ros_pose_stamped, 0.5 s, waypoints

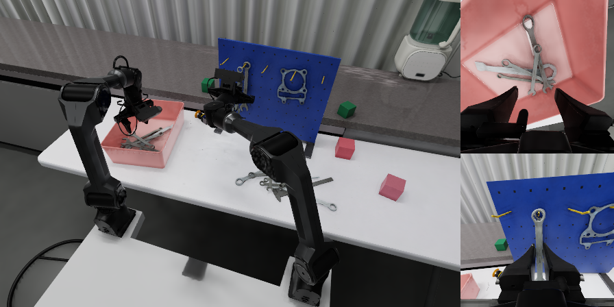R 474 51 270, 99 -3 -15, -4 -100 -2, 12. L 331 410 115, 0 14 -99, -93 36 5, 70. Camera -303 -180 765, 66 22 -72, 32 -95 0
right_pose: {position: {x: 0.4743, y: 0.0507, z: 0.2700}, orientation: {x: 0.760, y: -0.019, z: 0.650, w: 0.005}}
right_gripper: {position: 0.0118}
left_pose: {position: {x: 0.3312, y: 0.4097, z: 0.1147}, orientation: {x: -0.561, y: 0.825, z: 0.057, w: 0.040}}
left_gripper: {position: 0.0698}

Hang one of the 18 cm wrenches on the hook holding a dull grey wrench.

right_pose: {position: {x: 0.4884, y: 0.0532, z: 0.2692}, orientation: {x: 0.756, y: -0.030, z: 0.654, w: 0.003}}
right_gripper: {position: 0.0000}
left_pose: {position: {x: 0.3311, y: 0.4098, z: 0.1147}, orientation: {x: -0.561, y: 0.825, z: 0.057, w: 0.039}}
